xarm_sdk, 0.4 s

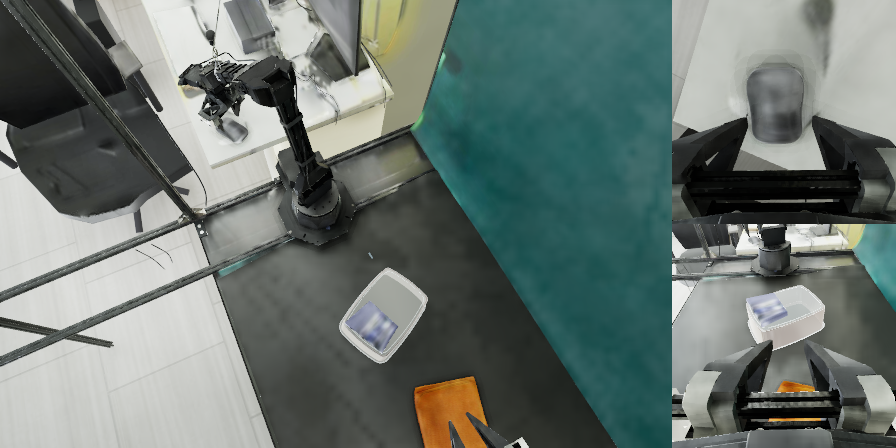R 33 -144 227, 2 96 -26, 100 -2 0, 28. L -127 840 41, -3 6 -100, 85 52 0, 62. Camera -153 5 1042, 16 35 -92, 91 -42 0
right.set_servo_cartesian([32.7, -143.7, 226.7, -179.4, -74.7, 88.2])
right.set_gripper_position(377)
left.set_servo_cartesian([-127.2, 840.4, 40.5, 179.9, -4.0, 121.6])
left.set_gripper_position(843)

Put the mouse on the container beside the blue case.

right.set_servo_cartesian([32.6, -143.9, 226.4, -179.1, -74.7, 87.9])
right.set_gripper_position(382)
left.set_servo_cartesian([-128.3, 834.5, 37.5, 180.0, -3.2, 121.9])
left.set_gripper_position(850)
